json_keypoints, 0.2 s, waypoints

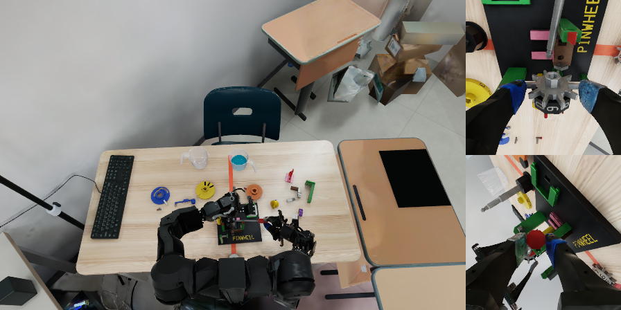R 253 -137 90, 56 66 -51, -62 -8 -78, 18. L 261 2 108, 0 0 -100, -100 -5 0, 56. Camera -87 -10 1242, 50 0 -87, -3 -100 -2
{"right": {"points": [186.4, -215.7, 150.6, 264.9, -135.2, 104.7, 241.4, -138.2, 74.9]}, "left": {"points": [260.1, 2.0, 228.3, 222.7, 0.2, 108.1, 298.5, 4.1, 108.4]}}

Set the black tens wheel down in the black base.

{"right": {"points": [186.4, -215.9, 150.5, 260.5, -135.7, 99.2, 245.7, -137.6, 80.4]}, "left": {"points": [256.7, 1.9, 225.4, 226.4, 0.5, 105.1, 289.1, 3.6, 105.6]}}
